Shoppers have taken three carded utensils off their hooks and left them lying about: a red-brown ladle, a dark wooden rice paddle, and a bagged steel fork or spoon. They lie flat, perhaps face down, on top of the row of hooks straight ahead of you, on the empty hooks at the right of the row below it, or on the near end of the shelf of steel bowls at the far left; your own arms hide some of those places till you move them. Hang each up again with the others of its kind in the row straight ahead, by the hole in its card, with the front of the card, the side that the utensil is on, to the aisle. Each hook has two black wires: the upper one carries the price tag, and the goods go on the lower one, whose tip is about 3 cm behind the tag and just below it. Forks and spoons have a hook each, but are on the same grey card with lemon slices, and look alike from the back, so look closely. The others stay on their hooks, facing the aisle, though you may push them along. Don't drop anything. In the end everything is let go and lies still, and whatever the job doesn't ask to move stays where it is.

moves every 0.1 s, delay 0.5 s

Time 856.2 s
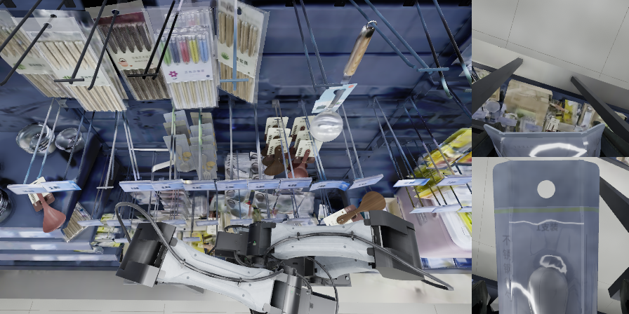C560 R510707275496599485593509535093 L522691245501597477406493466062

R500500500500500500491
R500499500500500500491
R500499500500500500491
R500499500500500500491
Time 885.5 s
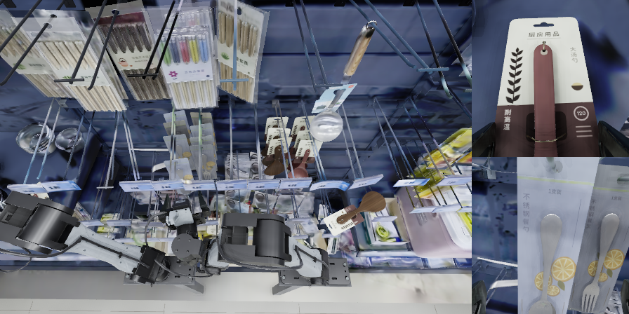C560 R458688327479501598597491521094 L330719325454565561574491567070

R505479488502497496500 L498448493508503497500
R506477486502496495500 L495441492509502497500
R504478489502497497500 L495446492508502499500
R504478490502497497500 L500444496508501499500
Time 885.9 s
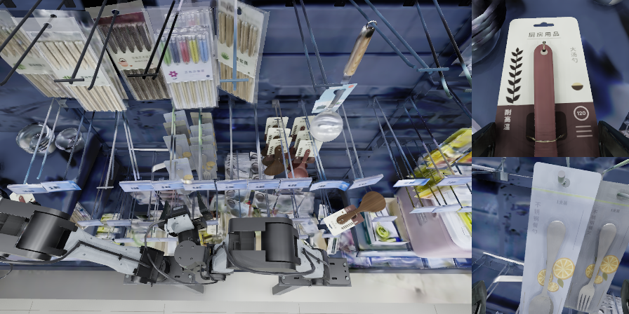C560 R458684322474501597595485526094 L325711320458562566574481565070

R504480490502496496500 L505444500508501497500
R505478488502495496500 L506438502508501496500
R503479491502496498500 L504443502507501498500
R503479492502497498500 L509442503506501498500
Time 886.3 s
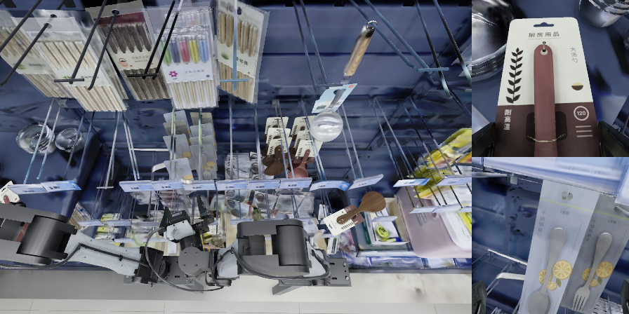C560 R460680317469501595593480530094 L321700317461560569573474564070

R503480493503496496500 L515443505506501497500
R505478491503495495500 L518439507506501496500
R504479494502496498500 L516446506506501498500
R503479495503496498500 L520446508506501499500
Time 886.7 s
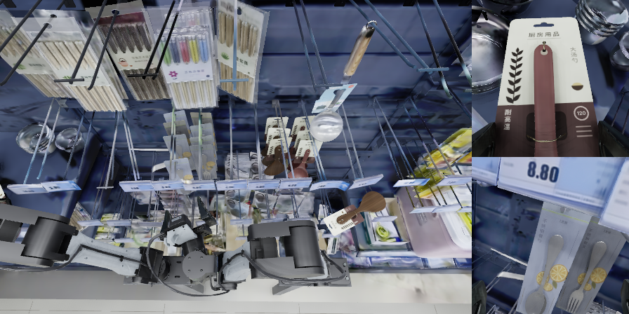C560 R461676314466500594591475533094 L319689317462559572571469563070

R503481496503496497500 L526447512505502498500
R504479495503495496500 L530443515505503497500
R503479496502495498500 L525448513505503499500
R503478497503495498500 L529450511504502499500
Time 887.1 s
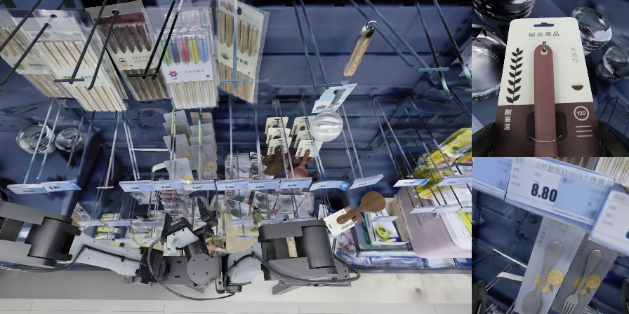C560 R462672311462500593588470536094 L320677317464558573569464563070

R504481498503495497500 L535453511504502498500
R505481499504495496500 L540451513504502497500
R504482499503496498500 L532455510503502499500
R503481500503496498500 L534456508503502500500
